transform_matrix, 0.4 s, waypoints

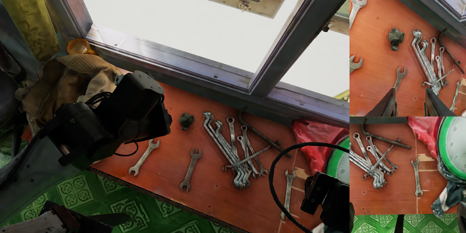R 267 -281 317, 46 -2 -89, -3 -100 1, 98. L 315 71 233, 49 -26 -83, 37 -80 47, 28. Camera 147 -20 767, 33 12 -94, 34 -94 0
right matrix: 0.886 -0.032 0.462 0.267 -0.024 -0.999 -0.023 -0.281 0.462 0.009 -0.887 0.317; gripper: 0.098
left matrix: 0.791 0.371 0.487 0.315 0.537 -0.803 -0.259 0.071 0.295 0.466 -0.834 0.233; gripper: 0.028

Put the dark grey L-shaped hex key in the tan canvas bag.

left matrix: 0.555 0.601 0.575 0.351 0.831 -0.417 -0.367 -0.067 0.019 0.682 -0.731 0.173
